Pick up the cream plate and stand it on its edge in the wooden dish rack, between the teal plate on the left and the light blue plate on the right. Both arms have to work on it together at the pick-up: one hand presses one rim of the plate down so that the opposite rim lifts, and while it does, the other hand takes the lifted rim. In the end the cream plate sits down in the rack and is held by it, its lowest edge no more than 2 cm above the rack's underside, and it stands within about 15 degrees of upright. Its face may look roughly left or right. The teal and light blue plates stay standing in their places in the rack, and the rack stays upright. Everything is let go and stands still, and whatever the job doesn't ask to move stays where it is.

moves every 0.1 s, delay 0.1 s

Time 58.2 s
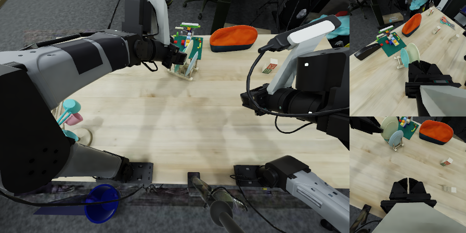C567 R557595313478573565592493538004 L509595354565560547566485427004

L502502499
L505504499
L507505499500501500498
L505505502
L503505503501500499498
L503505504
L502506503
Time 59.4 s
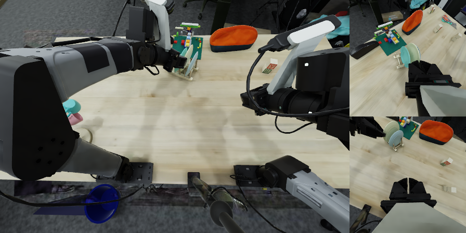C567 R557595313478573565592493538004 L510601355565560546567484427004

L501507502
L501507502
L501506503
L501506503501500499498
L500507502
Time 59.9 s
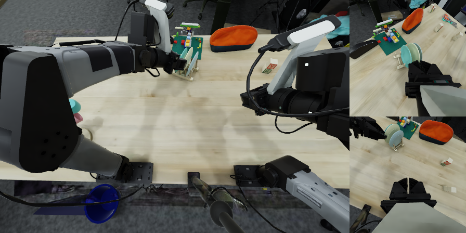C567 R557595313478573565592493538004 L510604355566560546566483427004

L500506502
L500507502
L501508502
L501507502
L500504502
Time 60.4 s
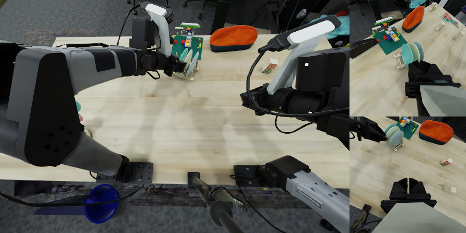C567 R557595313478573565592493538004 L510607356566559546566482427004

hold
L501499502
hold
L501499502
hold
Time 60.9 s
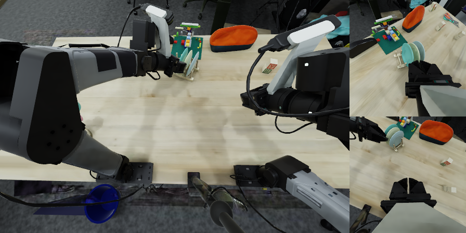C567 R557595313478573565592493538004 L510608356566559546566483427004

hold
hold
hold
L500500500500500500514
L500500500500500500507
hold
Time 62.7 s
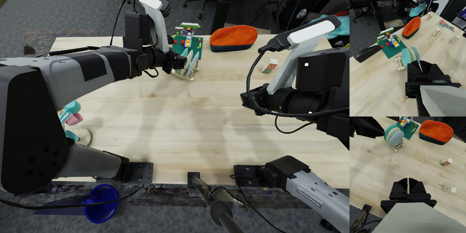C567 R557595313478573565592493538004 L509596354568552552566488425012

L493463474509500498505
L496476487506500499500
L498491495
L498496496
L498495497
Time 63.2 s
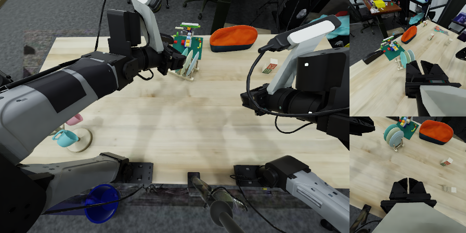C567 R557595313478573565592493538004 L508586347569545556565493425019

L499494497
L499493498
L499493499
L499496499
hold
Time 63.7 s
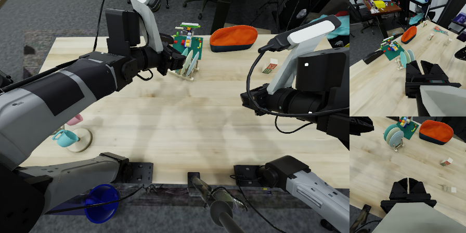C567 R557595313478573565592493538004 L507585346570545556565494424019

hold
hold
hold
hold
hold
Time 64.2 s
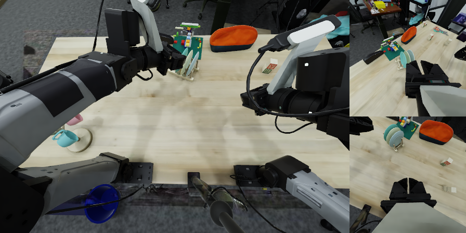C567 R557595313478573565592493538004 L507585346570544556565494424019

hold
hold
hold
hold
hold
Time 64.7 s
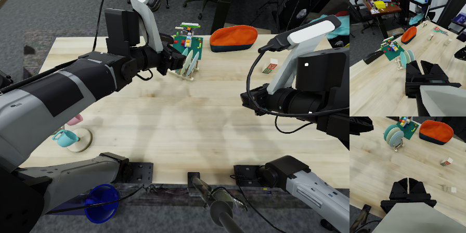C567 R557595313478573565592493538004 L507584346570544556565494424019

hold
hold
hold
hold
hold
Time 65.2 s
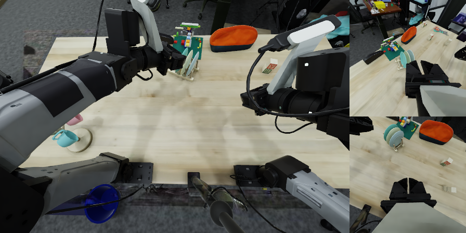C567 R557595313478573565592493538004 L507584346570544556565494424019

done
